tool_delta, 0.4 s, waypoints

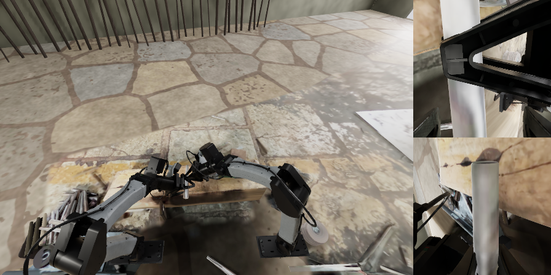R -74 731 376, -79 61 -4, 61 79 0, 17. L -68 730 322, 81 58 11, 58 -82 3, 65. Camera 1002, 2 76 65, 100 -2 0

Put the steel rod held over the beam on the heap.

R502494496501501499483 L502496501502502499439
